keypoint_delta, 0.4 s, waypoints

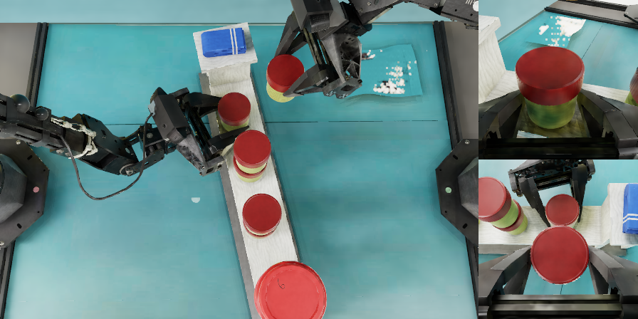R 69 571 309, -64 75 -17, -25 1 97, 54. L -13 695 290, 87 21 44, 45 0 -89, 51. Camera 797, -1 96 29, 100 1 0

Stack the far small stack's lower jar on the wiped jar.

R501495502495499516502498488 L502502504506502489493502513
